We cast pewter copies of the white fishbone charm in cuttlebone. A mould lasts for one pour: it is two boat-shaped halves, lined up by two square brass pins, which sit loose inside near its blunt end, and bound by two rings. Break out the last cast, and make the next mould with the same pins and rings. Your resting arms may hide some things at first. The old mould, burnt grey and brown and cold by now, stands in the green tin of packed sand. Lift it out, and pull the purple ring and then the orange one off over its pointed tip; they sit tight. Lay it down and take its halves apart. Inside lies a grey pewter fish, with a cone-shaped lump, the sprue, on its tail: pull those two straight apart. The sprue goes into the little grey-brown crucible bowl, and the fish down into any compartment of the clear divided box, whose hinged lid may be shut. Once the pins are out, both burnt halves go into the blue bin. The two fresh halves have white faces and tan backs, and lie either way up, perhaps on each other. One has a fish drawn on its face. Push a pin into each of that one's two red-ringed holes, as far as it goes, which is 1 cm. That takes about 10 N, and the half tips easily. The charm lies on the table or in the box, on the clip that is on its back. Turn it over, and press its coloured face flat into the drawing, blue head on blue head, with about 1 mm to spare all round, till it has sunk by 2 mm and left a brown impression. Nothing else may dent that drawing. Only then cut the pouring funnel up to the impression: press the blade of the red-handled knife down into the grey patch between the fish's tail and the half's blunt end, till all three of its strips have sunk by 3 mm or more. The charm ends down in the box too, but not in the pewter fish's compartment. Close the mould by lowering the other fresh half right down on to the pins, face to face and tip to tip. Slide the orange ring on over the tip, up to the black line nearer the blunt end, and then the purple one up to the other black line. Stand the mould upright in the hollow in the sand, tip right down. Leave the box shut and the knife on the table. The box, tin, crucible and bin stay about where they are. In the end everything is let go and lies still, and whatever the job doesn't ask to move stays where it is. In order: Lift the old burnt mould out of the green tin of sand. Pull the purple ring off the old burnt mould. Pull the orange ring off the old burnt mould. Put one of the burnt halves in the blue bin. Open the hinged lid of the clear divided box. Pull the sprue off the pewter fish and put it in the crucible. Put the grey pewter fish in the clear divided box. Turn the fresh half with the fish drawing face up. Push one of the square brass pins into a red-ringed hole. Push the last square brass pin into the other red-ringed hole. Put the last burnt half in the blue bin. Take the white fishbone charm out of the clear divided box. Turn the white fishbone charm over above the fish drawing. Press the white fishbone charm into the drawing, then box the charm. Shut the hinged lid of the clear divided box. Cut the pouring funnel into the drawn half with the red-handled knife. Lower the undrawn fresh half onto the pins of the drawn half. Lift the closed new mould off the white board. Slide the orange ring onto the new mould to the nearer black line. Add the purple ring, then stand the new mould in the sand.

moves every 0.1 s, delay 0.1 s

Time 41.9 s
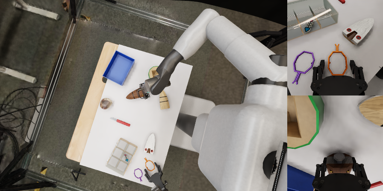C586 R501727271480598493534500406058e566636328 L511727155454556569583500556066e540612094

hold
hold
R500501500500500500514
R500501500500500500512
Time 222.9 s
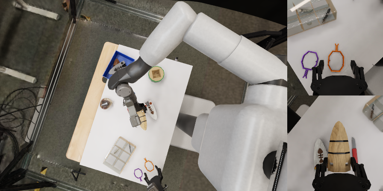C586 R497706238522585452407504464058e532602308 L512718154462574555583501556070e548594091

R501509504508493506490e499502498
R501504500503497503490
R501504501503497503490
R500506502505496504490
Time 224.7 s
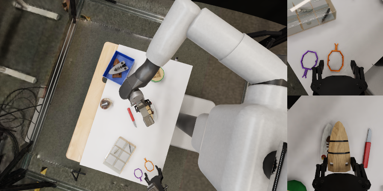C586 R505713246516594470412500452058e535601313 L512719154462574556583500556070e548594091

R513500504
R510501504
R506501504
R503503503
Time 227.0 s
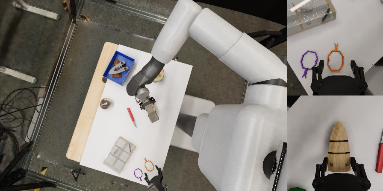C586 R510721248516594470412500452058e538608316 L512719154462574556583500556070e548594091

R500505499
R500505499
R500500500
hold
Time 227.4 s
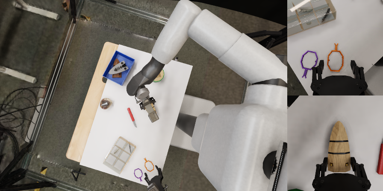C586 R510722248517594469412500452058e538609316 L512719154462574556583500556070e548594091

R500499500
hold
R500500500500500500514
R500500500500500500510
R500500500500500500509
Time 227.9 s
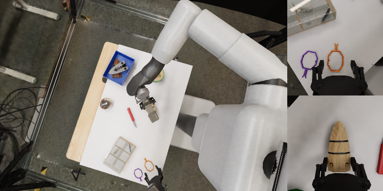C586 R510722248517594470412500452063e538609316 L512719154462574556583500556070e548594091

hold
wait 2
R499503502497500498500
R499507503494500497500
R498508505494500496500
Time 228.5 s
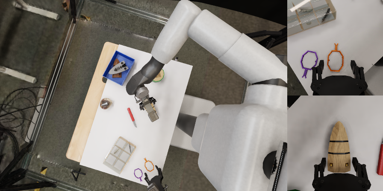C586 R510723249518592466412500452068e538610317 L512719154462574556583500556070e548594091

R499505502496500497500
R497504502497501498500
R498505501495500498500
R498506502494500497500
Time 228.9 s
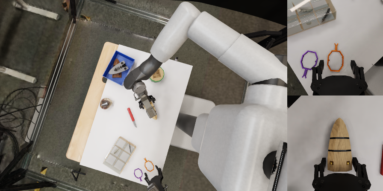C586 R510725250522589460413500451068e539614317 L512719154462574556583500556070e548594091

R498506503495500497500
R498504502498500498460
R499501499499500499460
R500499497499500500460
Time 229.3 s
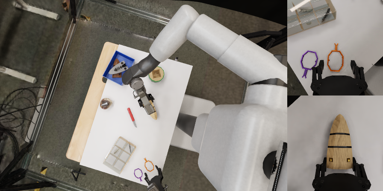C586 R509726251524587457413500451059e539616316 L512719154462574556583500556070e548594091

R500499498500500500460
R501499498500500500460
hold
hold
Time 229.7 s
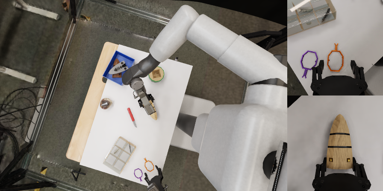C586 R509726251525587457413500451059e539616316 L512719154462574556583500556070e548594091

hold
hold
L497507501500502500500
L495512502500504499500
L494513502500504500500
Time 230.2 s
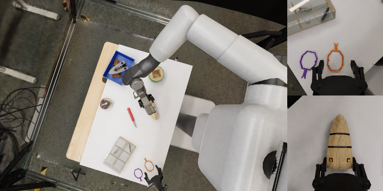C586 R510726250525587457413500451059e539616316 L512720154464574556584500554070e547596091

L494510501500503501500
L497506501
L497505501
L497506502
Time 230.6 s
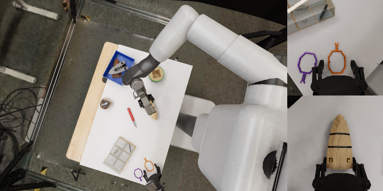C586 R509726250525587457413500451059e539616316 L510724154466574557586500551070e546600091

L498507502
L498507502
L498506501
L499503501500501500460
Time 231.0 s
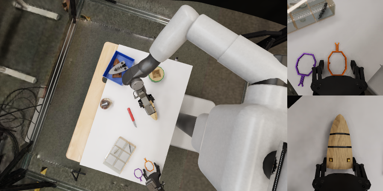C586 R509726250525587457413500451059e539616316 L510727155466574558586500551070e546603091

L499501500500501500460
L500501500500501499460
L501501499499500499460
L501501499499500500460
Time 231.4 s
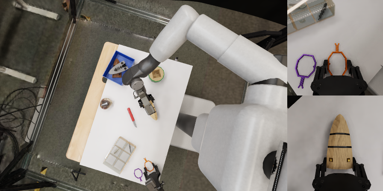C586 R509726250524587457413500451059e539616316 L509727156466574558586500550050e546603091

L501501499499500500460
L501501498
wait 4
R500487500 L500485499
R500473500 L500470499
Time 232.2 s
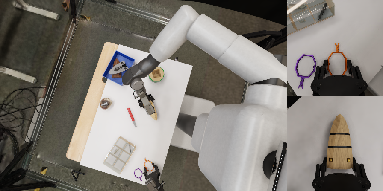C586 R510725251525587457413501452059e540614317 L511726156467575558587499550050e546601091

R494464498498500501490 L496466505500505506490
R491463497496499503490 L495473512500510512490
R482469494492498505490 L496481516501511513490
R476474491488496507490 L496485515501511513490
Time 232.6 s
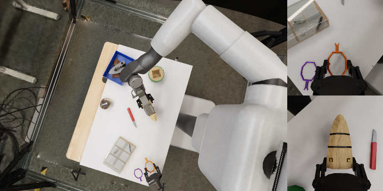C586 R506711249522585451413494450059e542609320 L510716160465570562591510540050e547596091

R480484495491498505490 L497491510501507509490
R479485495491499505490 L497491512501507509490
R476481492489497506490 L498490517501511512490
R480485494492498505490 L499491516502508509490
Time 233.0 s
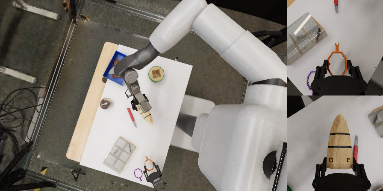C586 R497703246517578440417479449059e542609321 L510713164464566566593524527050e547596091

R480485493491498505490e501509500 L498491516502508508490
R478481491488497507490e500512498 L498490519502511511490
R480486494491499506490 L497491516502508509490
R491495498497500502490 L497491516502508510490
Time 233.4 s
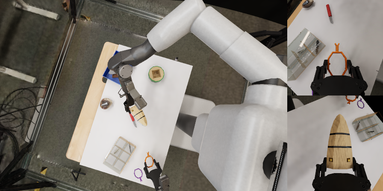C586 R488696244512571430420465451059e542611321 L510711170465561571592535516050e547598091

L497489520501512513490
L497488523501513514490
L496487522502513514490
L498487523502514514490
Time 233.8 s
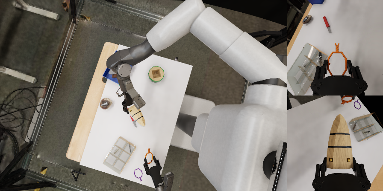C586 R488696243513570430420465451059e542612320 L510707177468554578586552500050e546600091

L497487522502513515490
L497487522502513515490
L498488522502513514490
L497488522501513514490
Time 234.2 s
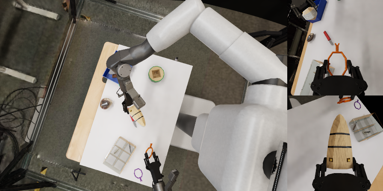C586 R488696243513570430420465450059e542612320 L510703185473547584572568485050e545603091

L497488522501513514490
L497487522502514514490
L497487522502514514490
L497487522502513515490
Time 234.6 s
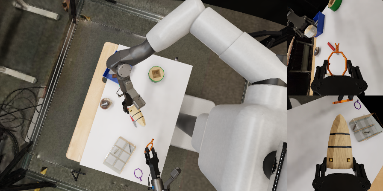C586 R488696243513570430420465450059e542612320 L510699193481542589553581473050e544607092

L498487522502513515490
L498487522501514514490
L498487521501514514490
L498487522502514514490
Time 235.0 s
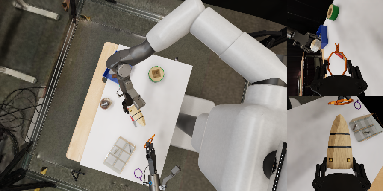C586 R488696243513570430420465450059e542612320 L510696201491539592529589465050e542610093

L498487522502513514490
L498487521501513514490
L499487521501514514490
L499487521502514514490
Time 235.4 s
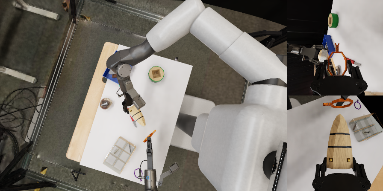C586 R488696243513570430420465450059e542612320 L510692207500537593507593463050e540614094

L499489519501512512490
L499491514501508509490
L498494512501505505490
L497496510501504503490
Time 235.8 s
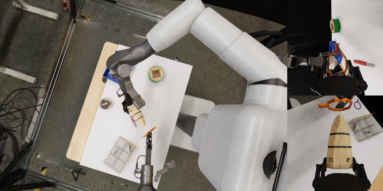C586 R488696243513570430420465450059e542612320 L510689214507537593488593464050e537618096

L496497509500503503490
L496498508500502502490
L497497509501503502490
L497498508501503502490
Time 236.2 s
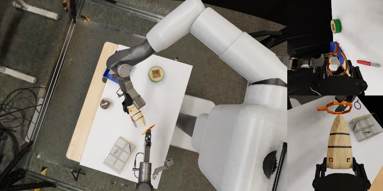C586 R488696243513570430420465450059e542612320 L508689217509537592484592465050e535620097

L497498507
L499498504
L500498502
L500498501
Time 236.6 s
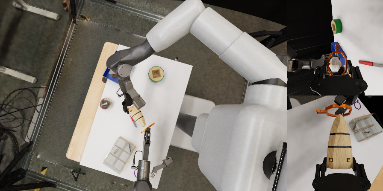C586 R488696243513570430420465450059e542612320 L508689218510537593483592465050e534621098

L500498501
L500498501
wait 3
L496499505499501500490
L492498511498502500490
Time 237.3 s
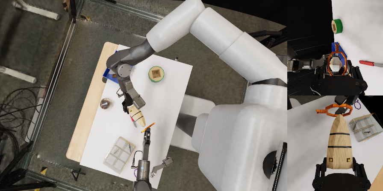C586 R488696243513570430420465450059e542612320 L507689219511537592482592465050e533622099

L487499516
L486502517
L487504517
L487504517
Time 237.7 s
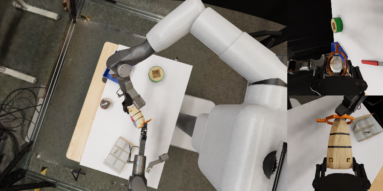C586 R488696243513570430420465450059e542612320 L503689226512538592482592464050e529627103

L487503516
L486502516
L491500509
L493500508
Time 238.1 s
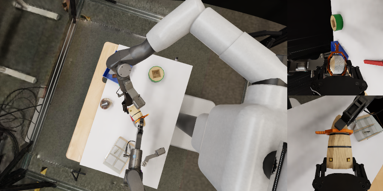C586 R488696243513570430420465451059e542612320 L499691231512538591482591464050e526631107

L492500509
L494500507
L494499506
L494499506
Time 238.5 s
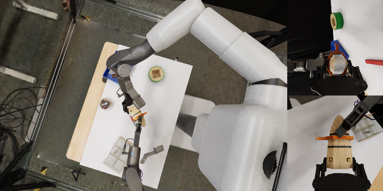C586 R488696243513570430420465450059e542612320 L497692233512539591482591464050e525633109

L493499507
L493499507
L493499507
L493499506
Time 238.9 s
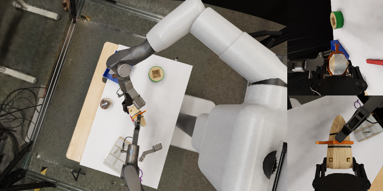C586 R488696243513570430420465450059e542612320 L496692235513539591482591464050e523634111

L495499504
L496498502
L497498501
L498498501
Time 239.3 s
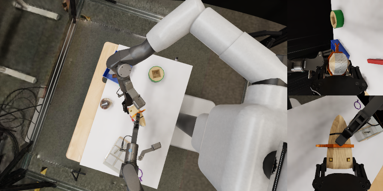C586 R488696243513570430420465451059e542612320 L494692237512538592482592464050e523635112

L498498501
L498498501
L498498501
L499498501
L499499501
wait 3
L500499499
hold
L500499499500500500520
L500499499500500500520
L500499499500500500517
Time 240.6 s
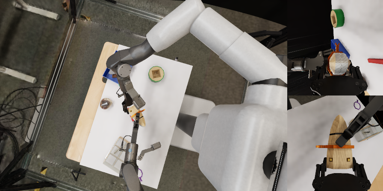C586 R488696243513570430420465450059e542612320 L494691237512537592481592465064e522635112

L502505497
L502505497
L502504497
L501503498
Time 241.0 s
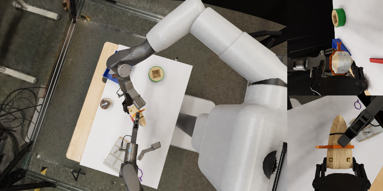C586 R488696243513570430420465450059e542612320 L494691237512537592482592465067e523634112

L498496484
L496490471
L494490473
L496494474499496497500
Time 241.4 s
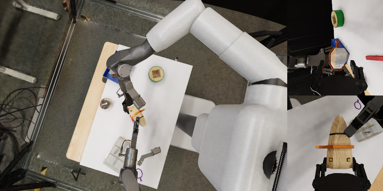C586 R488696243513570430420465450059e542612320 L493689229512538592482592464067e525630107

L498497469499492493500
L498505466499489489500
L499509469499487487500
L501511471498487486500
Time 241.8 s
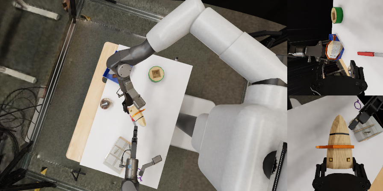C586 R488696243513570430420465450059e542612320 L492689219506538593497593463067e530625102

L502512470497487485500
L501512470498487485500
L501513470498487486500
L501513471498487486500
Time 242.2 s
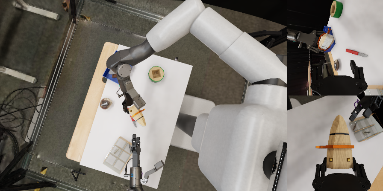C586 R488696243513570430420465450059e542612320 L492693206496540592527589463067e536619097

L501513471498487486500
L501512470497487486500
L501512470497487486500
L501512471498487486500
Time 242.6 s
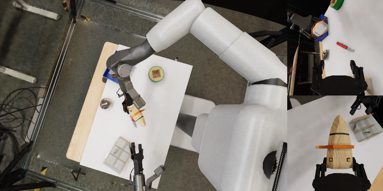C586 R488696243513570430420465450059e542612320 L492698195487544589551580468067e540613094

L502512470498486486500
L501513469497486486500
L502513470497487486500
L501512471498487486500
